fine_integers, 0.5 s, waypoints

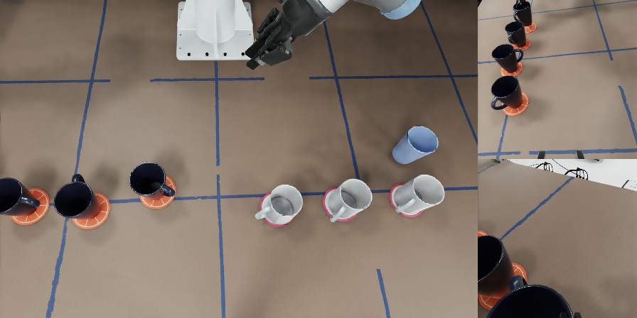R 604 -679 113, 46 46 -76, 58 -81 -14, 10. L 383 75 301, 10 -64 -76, -99 1 -14, 33. Camera 836 -5 808, -40 7 -92, 6 100 5
60396,-67868,11308,-25637,-7497,-8673,1029,38262,7500,30103,18025,-19156,8024,3311

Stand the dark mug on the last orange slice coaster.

60601,-67997,9309,-25634,-7502,-8660,374,38281,7515,30125,18024,-19140,8035,3354
